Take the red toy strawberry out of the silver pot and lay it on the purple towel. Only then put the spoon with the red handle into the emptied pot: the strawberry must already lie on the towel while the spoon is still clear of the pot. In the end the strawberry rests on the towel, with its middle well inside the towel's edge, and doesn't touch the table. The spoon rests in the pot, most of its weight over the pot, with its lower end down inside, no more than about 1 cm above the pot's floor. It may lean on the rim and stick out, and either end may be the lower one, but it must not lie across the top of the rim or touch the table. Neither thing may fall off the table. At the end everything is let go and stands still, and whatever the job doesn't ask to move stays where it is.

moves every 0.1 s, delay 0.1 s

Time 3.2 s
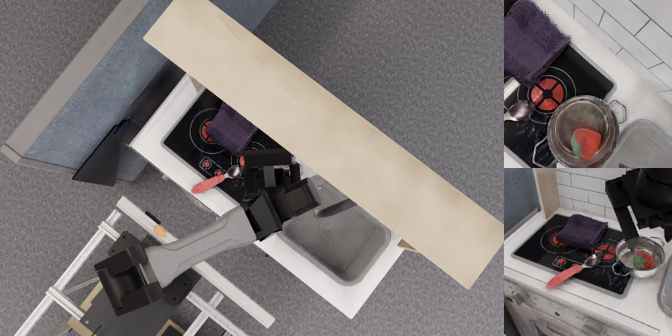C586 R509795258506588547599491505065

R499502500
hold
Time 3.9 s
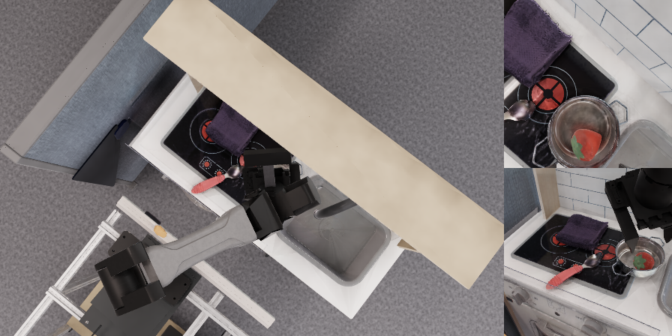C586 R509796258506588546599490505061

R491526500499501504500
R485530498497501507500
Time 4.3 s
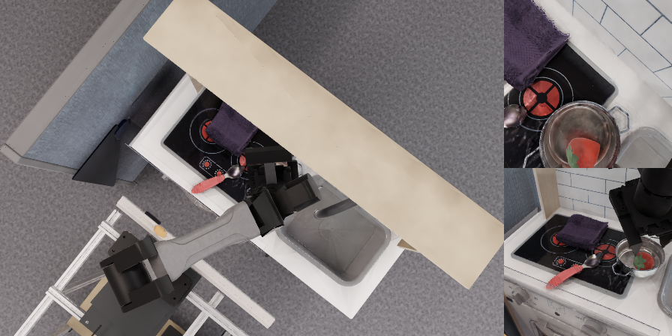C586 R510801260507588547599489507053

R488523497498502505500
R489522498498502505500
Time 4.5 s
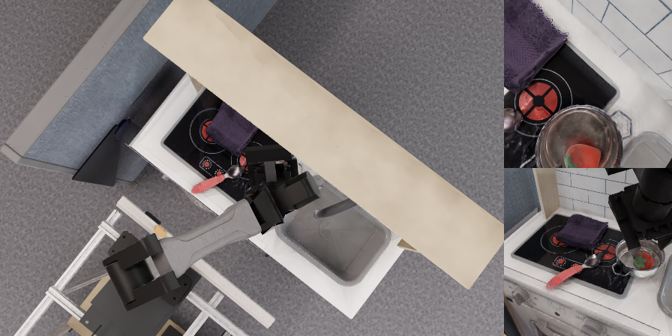C586 R510804261507588547599489507053

R489522499498502505500
R488519497498502505500
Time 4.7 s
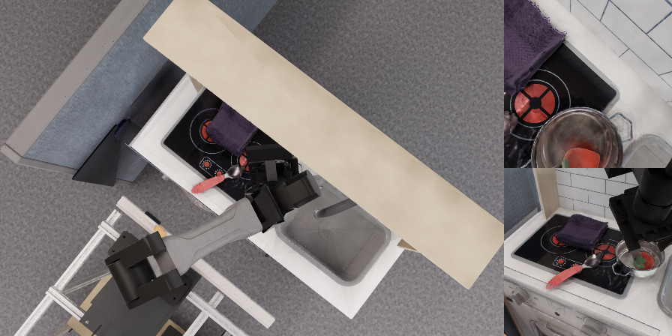C586 R511805262507588547599489507053

R489517494498502505500
R490516492499502505500
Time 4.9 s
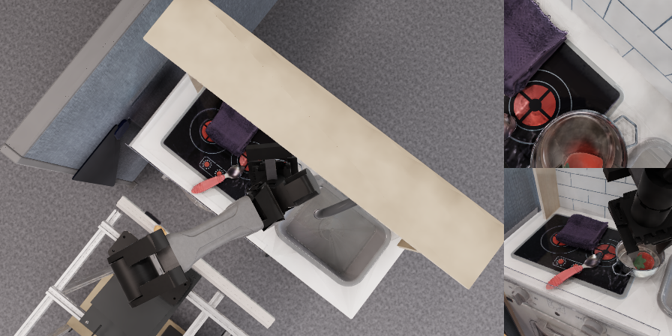C586 R511807262506588547599489507053

R490516491499503505500
R492513491499502504500
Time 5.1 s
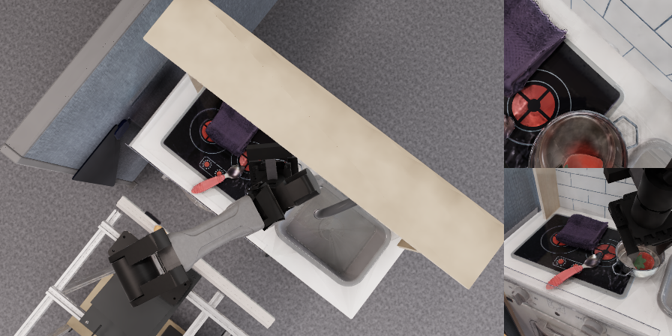C586 R511808262506588547599489507053

R495509493500502502500
R496507494
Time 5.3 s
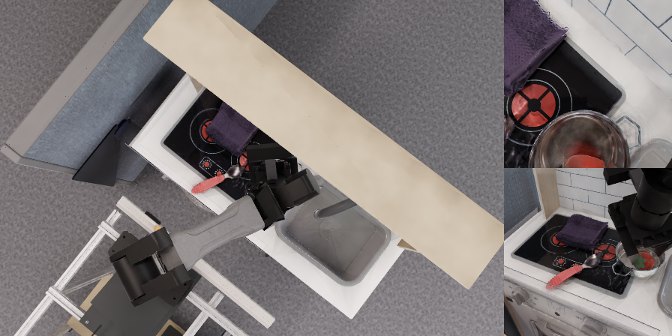C586 R511809262506588546599489507053

R495507493
R493508492499501503500
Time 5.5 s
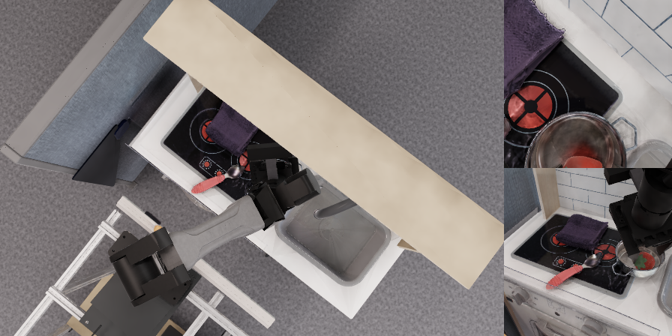C586 R511808263507588547599488507053

R493508492499501503500
R493508492499501503500
R493508492499502503500
R493508492499502503500
R493507493500501503500
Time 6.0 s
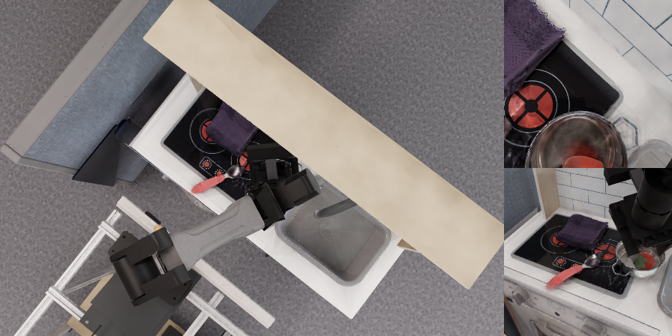C586 R511809262507588547599489507053

R496504495
R498502498
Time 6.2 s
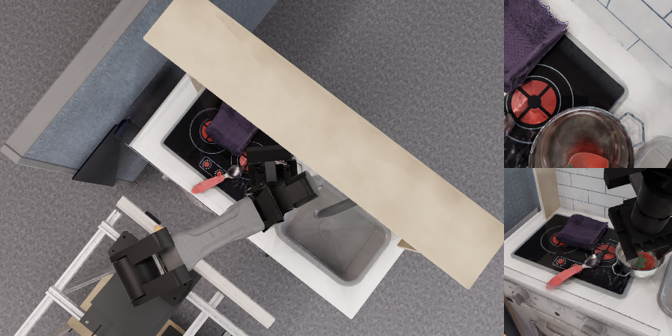C586 R510810261506589546599490506053

R498501500
R498501500
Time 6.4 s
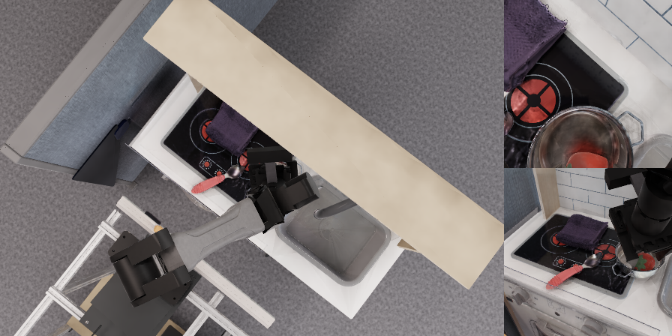C586 R510810261506588546599490506053

R498501500
R498501500
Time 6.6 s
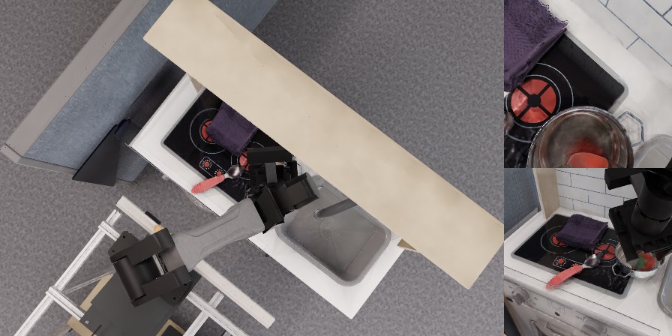C586 R510810261506588547599490506053

R498501500
hold
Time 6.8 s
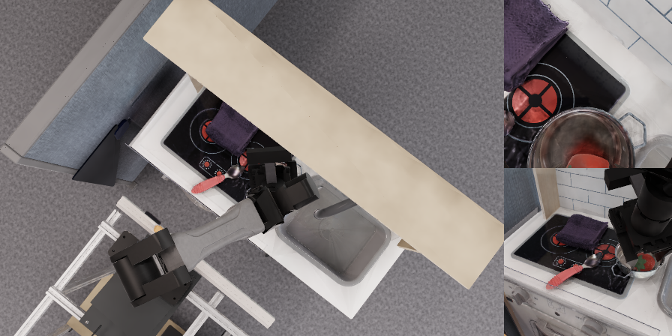C586 R510810261505588547599491506053

hold
hold
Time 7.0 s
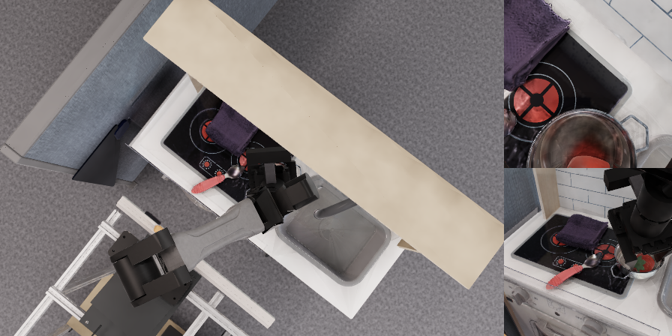C586 R509811261505588547599491506053

hold
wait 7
R501499500500500500476
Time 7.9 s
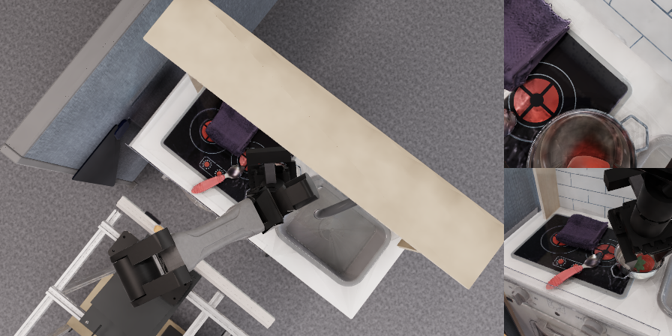C586 R509811261505588547599491506053

R501499500500500500476
R501499500500500500489
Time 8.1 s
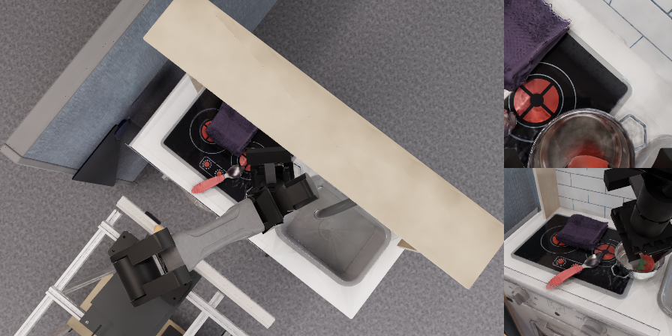C586 R509811261505588547599491506039

R501499500500500500493
R501499501500500500493
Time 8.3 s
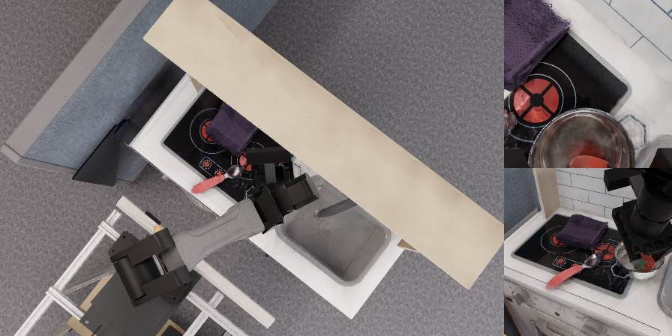C586 R509811261505588547599491506037

R501499500500500500493
R503484505500500498490
R505469509501499497490
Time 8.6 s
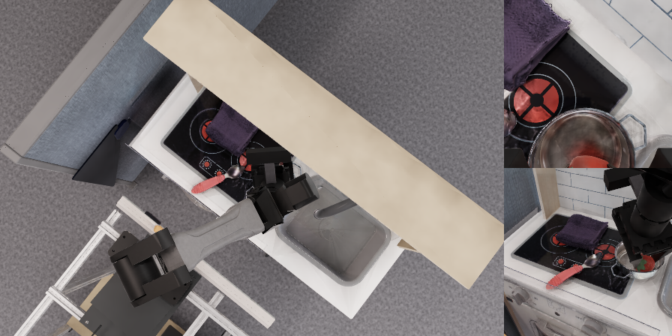C586 R509811260504589546600492506037

R506456511503503495504
R509446512506506492500
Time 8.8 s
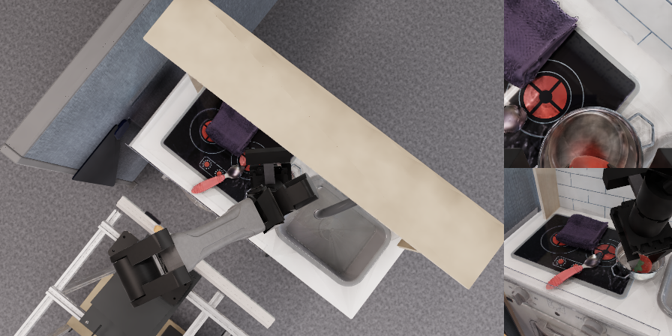C586 R508809260502589545600495506036

R495452518508511493500
R482463523508514495500
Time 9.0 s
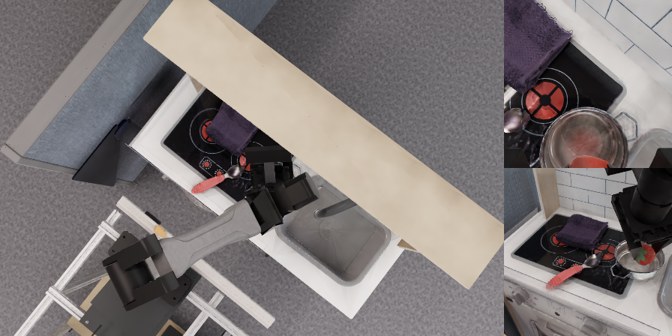C586 R508802261506588547600492503036

R473477530508516498500
R465491529507518501500
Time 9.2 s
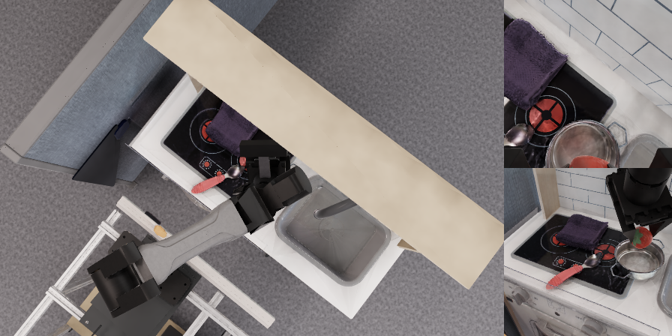C586 R506795266512584552599487498036

R466499525505519503500
R468502525505519503500
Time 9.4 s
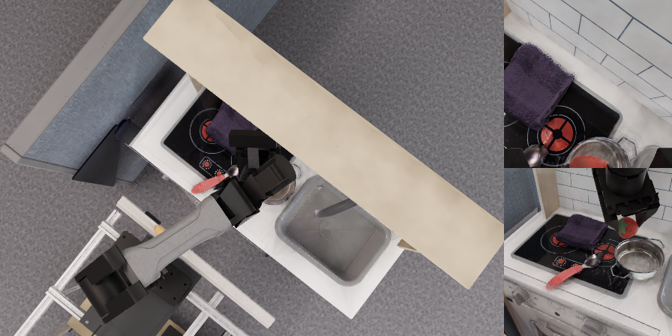C586 R501794272516582555599486492036

R472502527506520502500
R475503526505520501500
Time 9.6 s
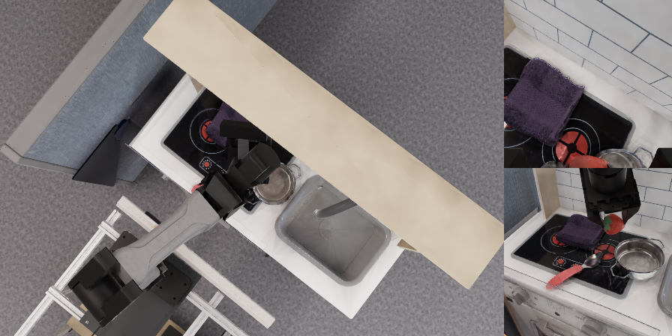C586 R496794277519580557598487485036

R476508526504520502500
R479511527504520502500
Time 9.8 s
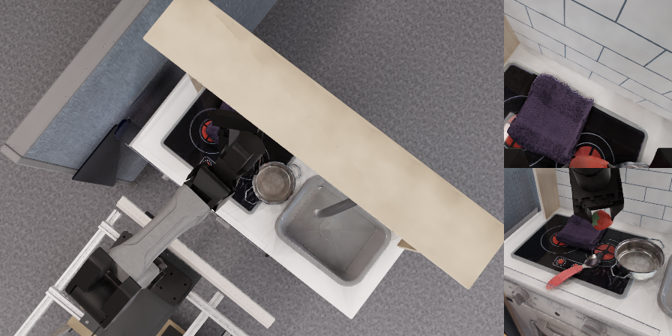C586 R492795283523578558597488478036

R480513526504520502500
R483518523503519502500
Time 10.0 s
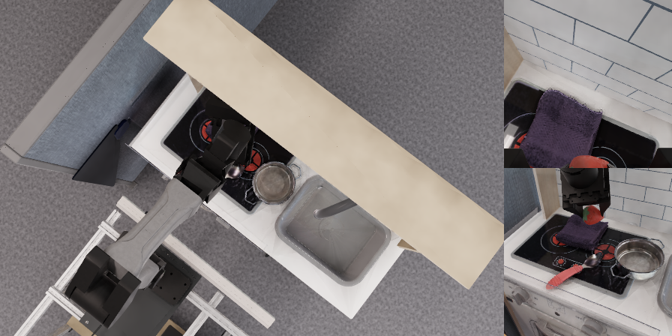C586 R488795289527576560595489472036

R486522518502518502500
R489520514501516502500
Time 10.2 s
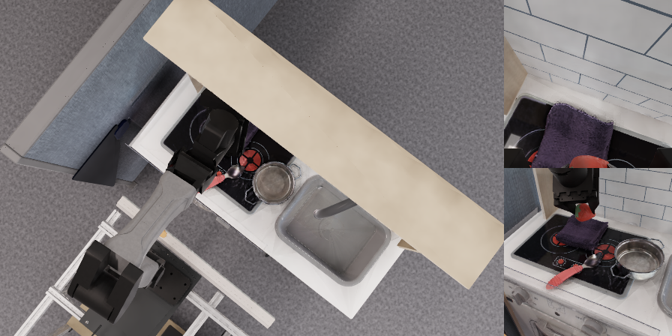C586 R485797294530574560593490465036

R493515506500512502500
R497515503499509501500
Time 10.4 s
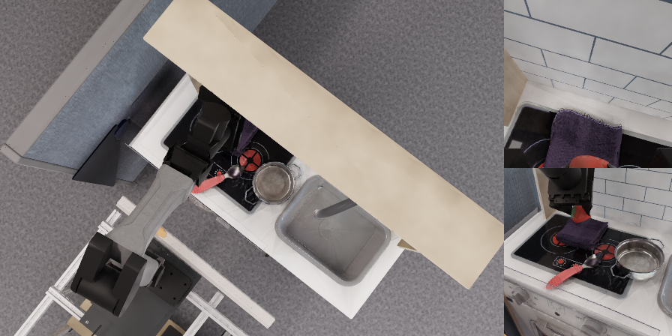C586 R484799296533574559591491460036

R500516503499506500500
R498518503499504500500
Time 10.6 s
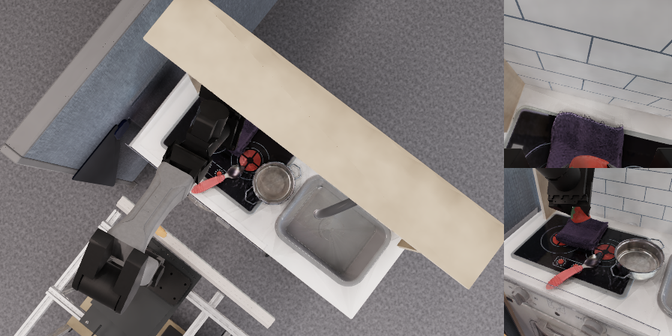C586 R484800297535573558590492456036

R497517501498503501500
R497516500498503501500
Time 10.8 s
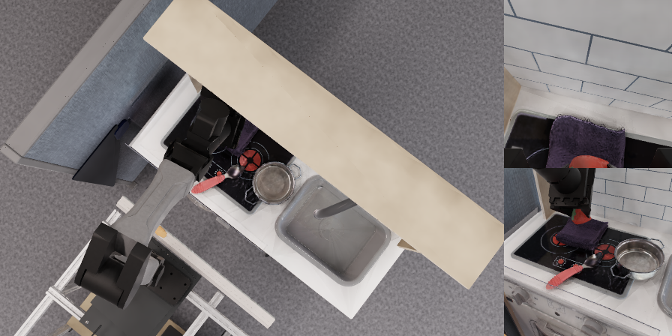C586 R484802298536573558589492455036

R498515501
R498515501
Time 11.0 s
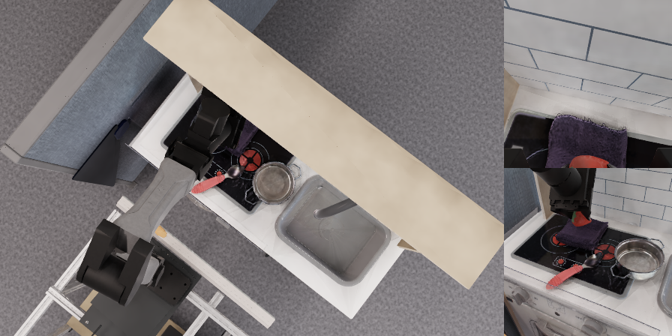C586 R485804299536573558589492454036

R498514498
R498513496
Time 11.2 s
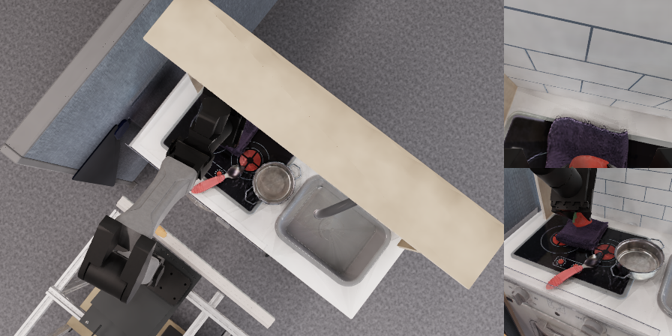C586 R485805299536573558589492454036

R498510497499502500531
R498508497499502500531
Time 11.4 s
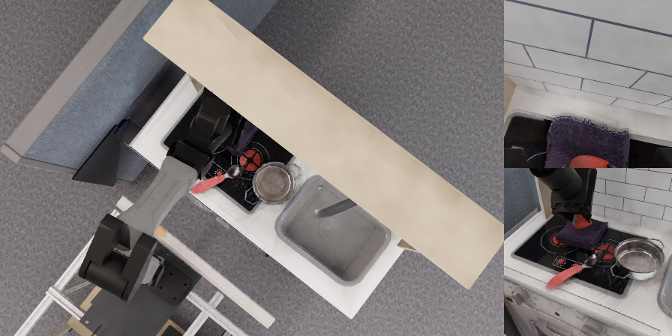C586 R485806299536573557589492454041

R498508497498502501520
R498508497
